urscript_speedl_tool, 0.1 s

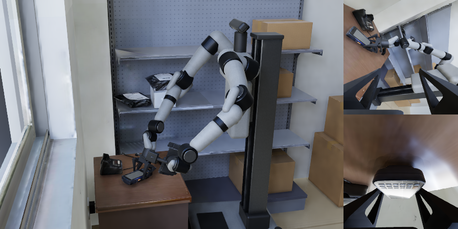R -155 911 1648, -36 87 -35, 69 0 -72, 69. L -15 706 1453, -21 7 97, 33 -93 14, 89. Camera 935, 0 34 94, 100 0 0

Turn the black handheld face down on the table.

speedl(in_tool([-0.038, -0.001, -0.017, 0.00, 0.00, 0.00]), a=5) # right
rq_move(174) # right
speedl(in_tool([0.001, -0.019, 0.008, -0.15, 0.23, -0.18]), a=5) # left
rq_move(3) # left
